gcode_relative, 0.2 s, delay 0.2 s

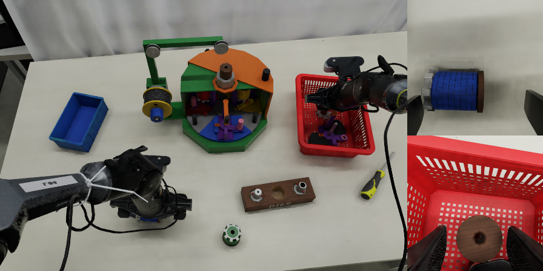R 477 -313 66, 49 -1 -87, -2 -100 0, 51. L 193 126 44, -1 3 -100, -4 -100 -2, 89. Camera -6 8 716, 51 1 -86, -1 -100 -2

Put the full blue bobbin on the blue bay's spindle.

T1 G91 G1 X-9.7 Y34.7 Z16.7 A1.3 B-3.9 C3.5 S50.5
T2 G91 G1 X1.7 Y-1.0 Z14.4 A0.0 B0.0 C0.4 S90.1
